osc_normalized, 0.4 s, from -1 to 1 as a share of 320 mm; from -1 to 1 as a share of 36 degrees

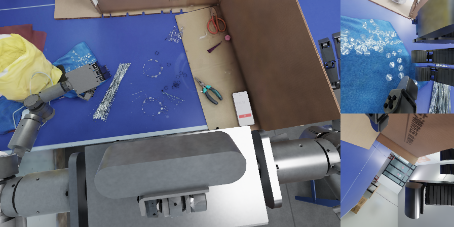R 263 -500 345, 94 0 -34, -34 1 -94, 124, tips -60 -28 152, -103 -170 146, -79 -190 142, -5 -90 64. L 434 296 24, 32 10 -94, 67 -72 15, 7, tips -57 98 111, -56 112 111, -29 126 116, -11 105 33. Camera 65 -2 910, 17 -2 -99, -12 -99 0

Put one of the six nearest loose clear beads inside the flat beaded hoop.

[0.000, 0.000, 0.000, 0.000, 0.000, 0.000, -1.00, 0.000, 0.000, 0.000, 0.000, 0.000, 0.000, 0.000, 0.000, 0.000, 0.000, 0.000, 0.000, 0.002, 0.003, 0.046, -0.001, 0.000, 0.001, 0.90, 0.000, 0.000, 0.000, 0.000, 0.000, 0.000, 0.000, 0.000, 0.000, 0.000, 0.000, 0.000]
